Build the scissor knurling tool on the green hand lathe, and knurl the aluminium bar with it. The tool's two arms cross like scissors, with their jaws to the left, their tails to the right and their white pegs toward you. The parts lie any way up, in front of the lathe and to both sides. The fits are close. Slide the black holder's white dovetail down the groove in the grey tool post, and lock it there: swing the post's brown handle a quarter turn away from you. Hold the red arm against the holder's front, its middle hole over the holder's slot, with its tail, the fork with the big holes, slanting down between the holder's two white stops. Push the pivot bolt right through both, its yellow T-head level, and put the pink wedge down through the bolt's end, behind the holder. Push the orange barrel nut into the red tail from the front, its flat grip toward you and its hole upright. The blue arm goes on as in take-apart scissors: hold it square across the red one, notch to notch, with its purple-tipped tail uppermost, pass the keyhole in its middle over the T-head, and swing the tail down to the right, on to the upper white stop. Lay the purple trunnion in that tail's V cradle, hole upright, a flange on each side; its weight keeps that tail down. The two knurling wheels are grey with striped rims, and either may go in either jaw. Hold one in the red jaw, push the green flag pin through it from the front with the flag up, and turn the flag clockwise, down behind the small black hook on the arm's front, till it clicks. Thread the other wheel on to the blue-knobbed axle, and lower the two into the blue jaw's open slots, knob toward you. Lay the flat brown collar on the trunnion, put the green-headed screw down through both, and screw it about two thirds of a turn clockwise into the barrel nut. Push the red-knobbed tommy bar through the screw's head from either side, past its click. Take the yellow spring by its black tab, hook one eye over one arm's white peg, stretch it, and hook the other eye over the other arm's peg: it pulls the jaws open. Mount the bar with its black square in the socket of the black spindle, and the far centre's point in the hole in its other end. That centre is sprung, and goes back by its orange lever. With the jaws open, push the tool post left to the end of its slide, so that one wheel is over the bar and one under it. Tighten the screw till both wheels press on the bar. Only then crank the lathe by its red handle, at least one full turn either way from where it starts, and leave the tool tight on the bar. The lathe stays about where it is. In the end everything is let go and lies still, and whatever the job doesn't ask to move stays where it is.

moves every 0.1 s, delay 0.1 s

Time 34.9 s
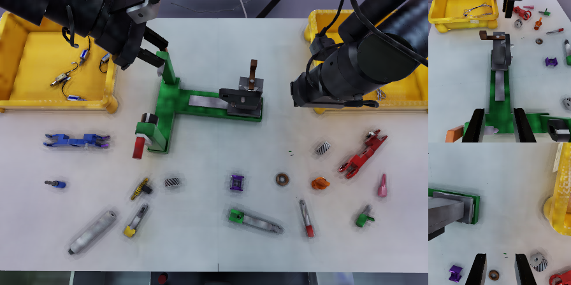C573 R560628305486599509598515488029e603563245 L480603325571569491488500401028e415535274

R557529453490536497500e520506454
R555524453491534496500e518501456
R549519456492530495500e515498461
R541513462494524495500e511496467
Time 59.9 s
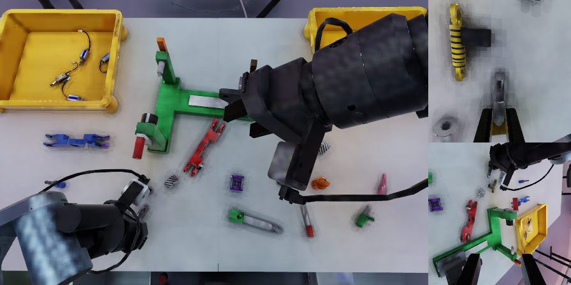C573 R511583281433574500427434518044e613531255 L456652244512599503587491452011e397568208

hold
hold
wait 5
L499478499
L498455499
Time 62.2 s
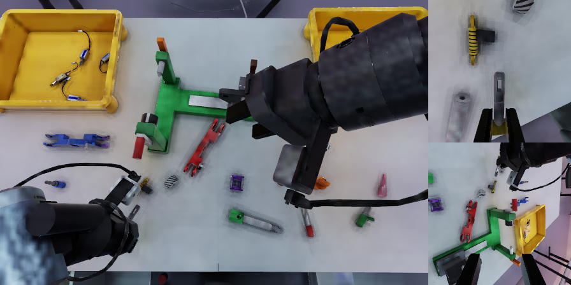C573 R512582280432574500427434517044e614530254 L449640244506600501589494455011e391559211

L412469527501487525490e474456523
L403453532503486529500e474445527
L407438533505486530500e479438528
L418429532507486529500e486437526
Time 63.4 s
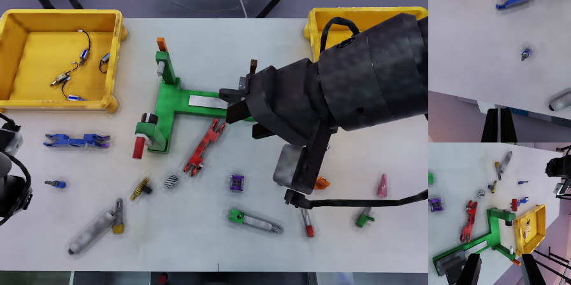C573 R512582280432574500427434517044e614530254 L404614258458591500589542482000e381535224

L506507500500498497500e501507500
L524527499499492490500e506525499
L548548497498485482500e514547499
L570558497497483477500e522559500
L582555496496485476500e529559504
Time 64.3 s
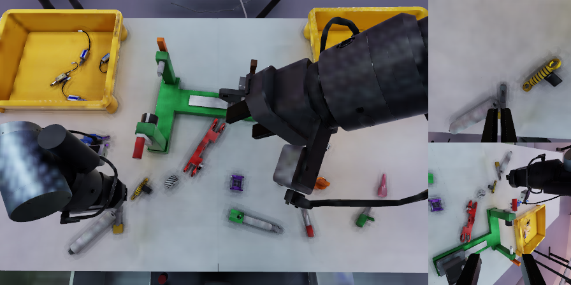C573 R512582280432574500427434517044e614530254 L444642256501599487600500509000e394563225

hold
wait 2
L500505500499500500521
L500508499499500500521
L501506499500500500514
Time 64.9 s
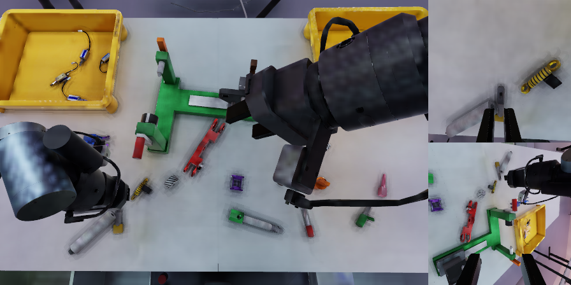C573 R512582280432574500427434517044e614530254 L444643256501599487600500509013e395564225

L501506499
L501507498
L501507497
L501507497
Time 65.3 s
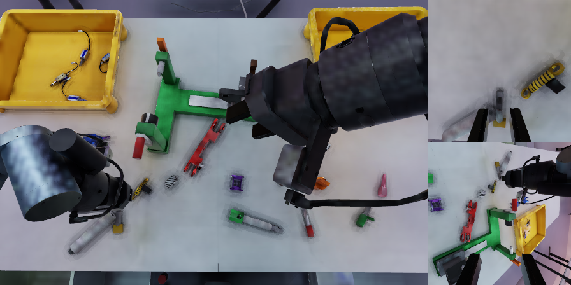C573 R512582280432574500427434517044e614530254 L444645256501599487600500509021e395565225

L501506498500501500500
L500506498
L500505498
L500505498
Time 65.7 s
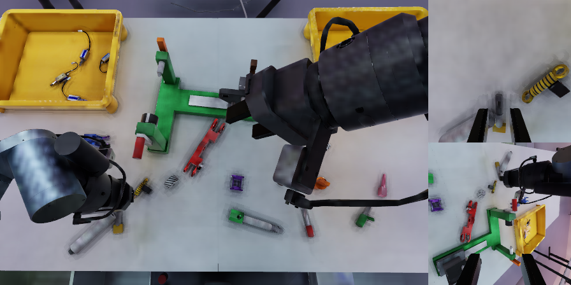C573 R512582280432574500427434517044e614530254 L445648256501599488600500509021e396566225

L500505498
L500504498
L500504498
L500504498
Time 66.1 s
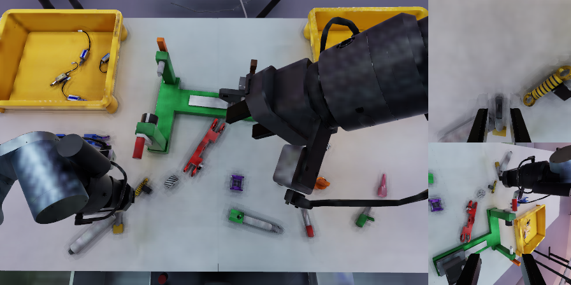C573 R512582280432574500427434517044e614530254 L445649256501599488600500509021e396567224

L500504498
L500503499
L500503499
L500503499
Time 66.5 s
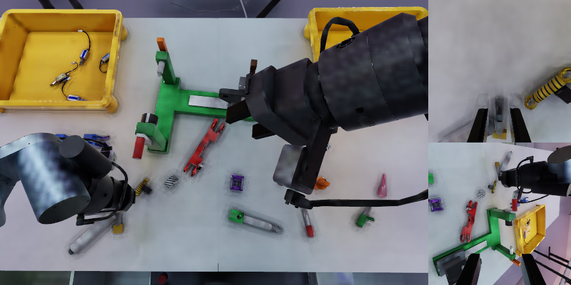C573 R512582280432574500427434517044e614530254 L445650255501599488600500509021e397567224

L501503499
L500503498
L500503499
L500504499
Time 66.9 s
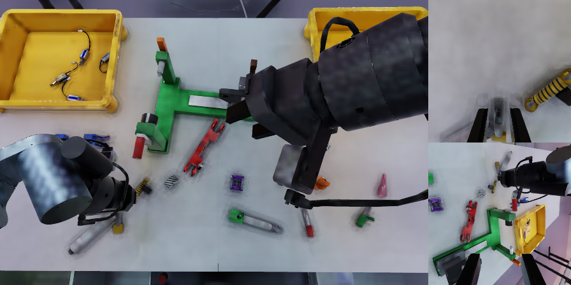C573 R512582280432574500427434517044e614530254 L445651255501599488600500509021e397568224

L500504498
L500503499
L500502499
hold
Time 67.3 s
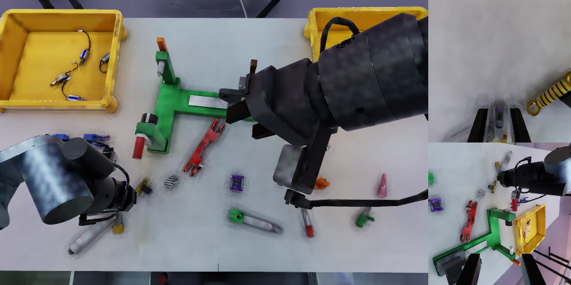C573 R512582280432574500427434517044e614530254 L445652255501599488600500509021e397568224

hold
hold
L500500499499501500479
L500500499499500500479
L500500500500500500489
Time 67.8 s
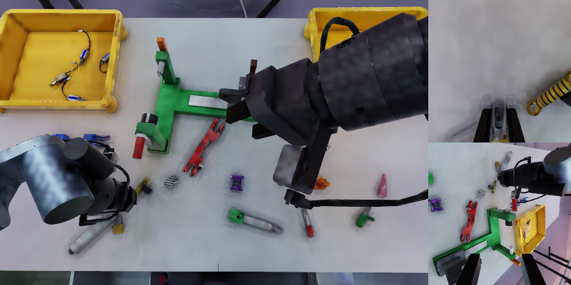C573 R512582280432574500427434517044e614530254 L445652255501599487600500508011e397568224

L500500500500500500489
L500500500500500500489
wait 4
R501500499501499501500e502500498
R503500497504496502500e505501493
R504499493507492504500e508502488
R505499491509490505500e510502484
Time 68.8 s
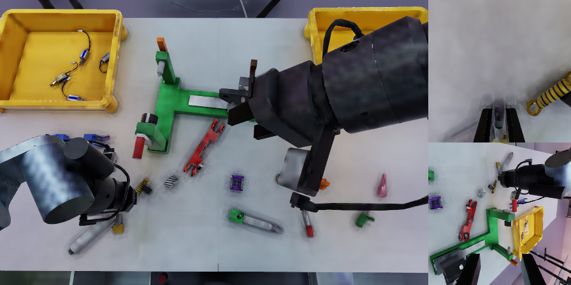C573 R513582279430572500429430508044e616530252 L445652255501599487600500508011e397568224

R506499491510491505500e510501483
R506499492509493504500e509499485
R504500495505496503500e506499490
R502500498e502500496
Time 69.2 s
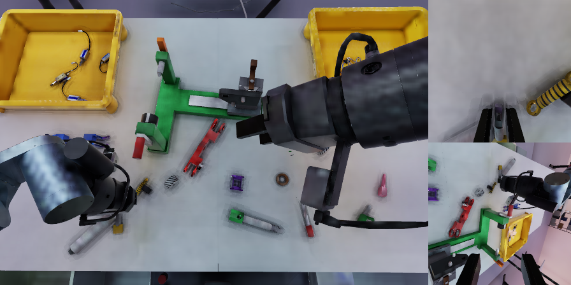C573 R515582276427568500432427492044e619531247 L445652255501599487600500508011e397568224

hold
hold
hold
hold
L500478500
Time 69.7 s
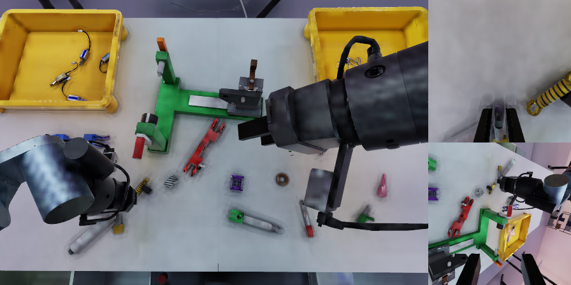C573 R515582276426567500433426491044e619531246 L445652255501599487600500508011e397567224

L500456500
L499448503
L499448502
L499448503
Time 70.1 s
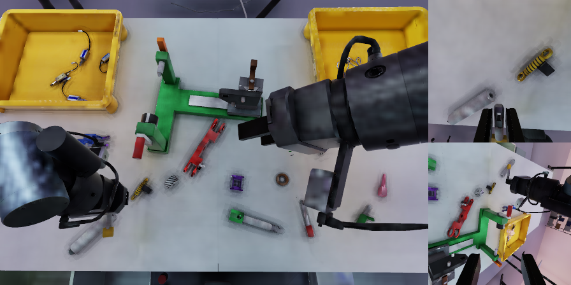C573 R515582275426567501433426491044e619531246 L445633254501599486600500509011e393561227

L499448503
L499469503e490478514
L499491503e494486509
L498499500
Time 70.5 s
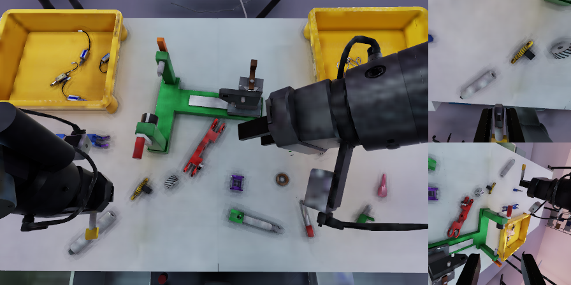C573 R515582275426567501433426491044e619531246 L445620255501599487600500509011e389555230

hold
hold
L508498505501497498490e502503502
L530496518502489491490e510515506
L557491534502480481490e521528510
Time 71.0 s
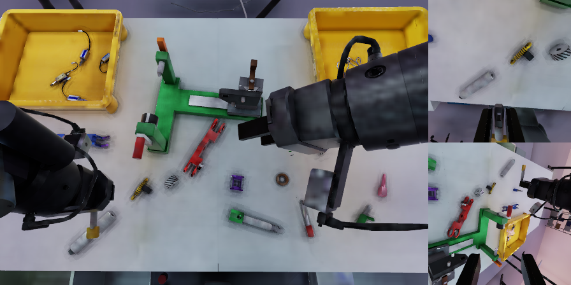C573 R515582275426567501433426491044e619531246 L450619258507599488599495516011e392557232

L576482547501473474490e531536514
L586469552498471469490e539538518
L587458550494472467490e544535519
L576453543491475469490e544528518
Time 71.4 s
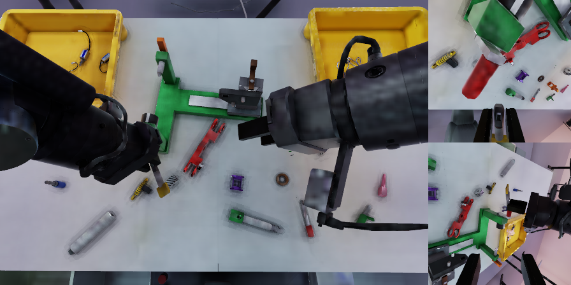C573 R515582275426567501433426491044e619531246 L479610275545589495579463550011e403568237

L559457533491482474490e537520514
L535471520494490484490e524511509
L514488508498496494490e510504504
L503497502
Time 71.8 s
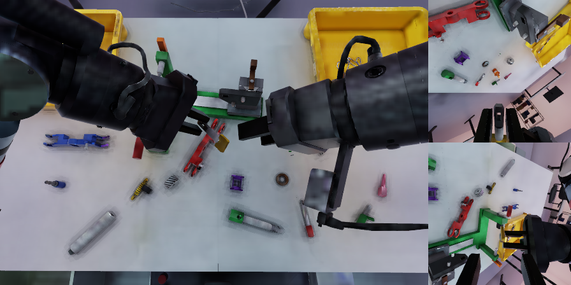C573 R515582275426567501433426491044e619531246 L500596286570571500552449569011e415576242

hold
hold
hold
R495502500501499498473
R492504500502499497473
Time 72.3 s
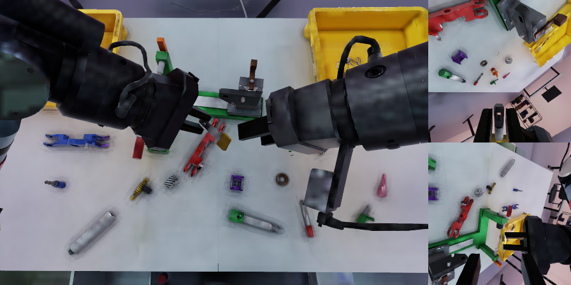C573 R515582276426568501433427491038e619531246 L500595286570571500551449569011e416576242

R490504500502499498486
R492504500502499498500
R492503500502499497500
R495502499
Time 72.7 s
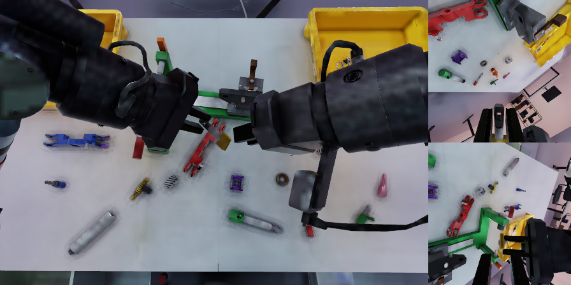C573 R512584276429570502430430489018e617533249 L500595286570571500551449569011e416576242

R496502499
R496504500
R496504501
R497504501
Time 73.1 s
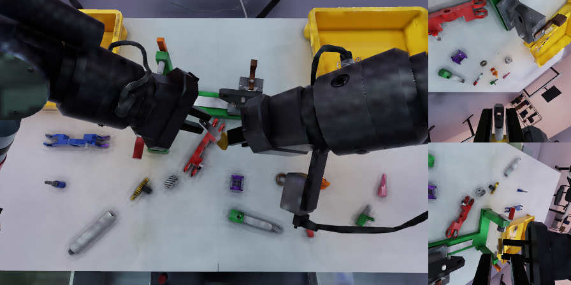C573 R510585275430571502429430488018e615535251 L500595286570571501551449569011e416576242

R497504501
R497503501
R497503501
R497503501
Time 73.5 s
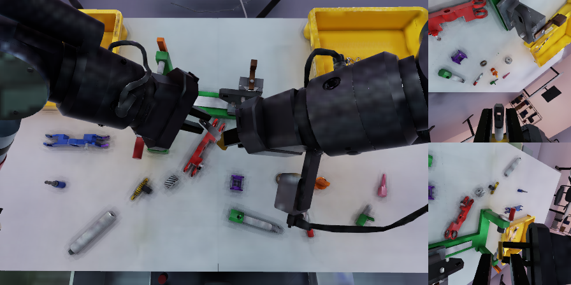C573 R508586275429571502429430488018e614537252 L500595286570571501551449569011e416576242

R498503501
R498502501
R498502501
R498502501
